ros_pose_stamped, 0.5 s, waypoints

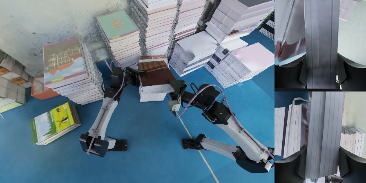R 289 -56 398, 54 81 -23, 29 7 95, 59. L 390 78 364, 67 -69 -27, 34 -5 94, 55. Camera -7 116 921, 45 1 -89, -2 -100 -2
right_pose: {position: {x: 0.2894, y: -0.0557, z: 0.3975}, orientation: {x: 0.303, y: 0.722, z: 0.610, w: 0.119}}
right_gripper: {position: 0.0588}
left_pose: {position: {x: 0.3899, y: 0.0782, z: 0.3637}, orientation: {x: 0.704, y: 0.375, z: 0.165, w: 0.580}}
left_gripper: {position: 0.0550}

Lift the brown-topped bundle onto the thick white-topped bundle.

right_pose: {position: {x: 0.3685, y: -0.0665, z: 0.4103}, orientation: {x: 0.290, y: 0.709, z: 0.626, w: 0.147}}
right_gripper: {position: 0.0191}
left_pose: {position: {x: 0.4820, y: 0.0652, z: 0.3804}, orientation: {x: 0.666, y: 0.396, z: 0.250, w: 0.580}}
left_gripper: {position: 0.0220}
